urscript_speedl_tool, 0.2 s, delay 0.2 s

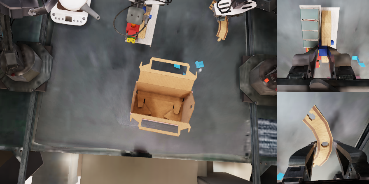R 342 855 475, -6 99 15, 98 3 22, 34. L 25 771 454, 2 100 1, 98 -2 -20, 18. Camera 928, 1 98 20, 100 -1 0

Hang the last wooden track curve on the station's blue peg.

speedl(in_tool([0.007, -0.044, -0.009, 0.08, 0.36, -0.62]), a=5) # right
rq_move(255) # right
speedl(in_tool([0.000, 0.000, 0.000, 0.00, 0.00, 0.00]), a=5) # left
rq_move(255) # left
